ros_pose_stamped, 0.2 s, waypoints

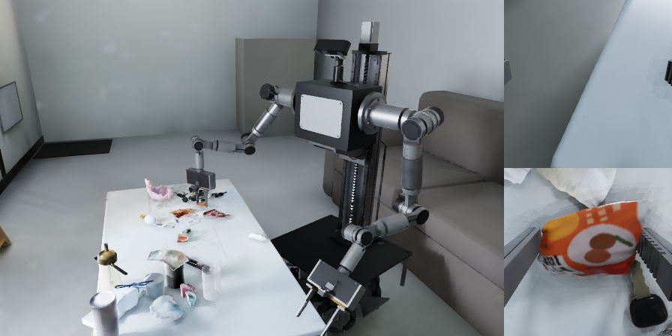R 400 -561 24, -1 1 -100, 31 -95 -1, 54. L 585 382 33, 73 -1 -69, 2 -100 4, 92. Base. Camera 1289 992 862, -58 -74 -34, -79 62 0
right_pose: {position: {x: 0.3999, y: -0.5612, z: 0.0240}, orientation: {x: -0.988, y: -0.156, z: 0.003, w: 0.005}}
right_gripper: {position: 0.0544}
left_pose: {position: {x: 0.5848, y: 0.3818, z: 0.0333}, orientation: {x: 0.918, y: 0.019, z: 0.396, w: 0.014}}
left_gripper: {position: 0.0920}
base: {forward: 0.0000, left: 0.0000, turn_left: 0.000}

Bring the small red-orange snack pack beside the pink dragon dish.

right_pose: {position: {x: 0.4045, y: -0.5749, z: 0.0627}, orientation: {x: -0.988, y: -0.155, z: 0.004, w: 0.006}}
right_gripper: {position: 0.0493}
left_pose: {position: {x: 0.5847, y: 0.3818, z: 0.0333}, orientation: {x: 0.918, y: 0.019, z: 0.396, w: 0.014}}
base: {forward: -0.0001, left: 0.0000, turn_left: 0.000}
